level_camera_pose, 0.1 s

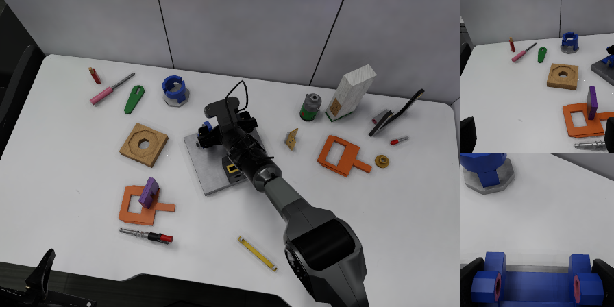R -25 800 417, -26 69 68, 93 -1 37, 80. L -350 594 73, 13 46 88, 98 7 -18, 100. Camera 870, 0 92 38, 100 0 0
R494700354474569568593499537080 L412649268513546588598507482100

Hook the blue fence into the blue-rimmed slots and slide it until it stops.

R491699352473569567593501537039
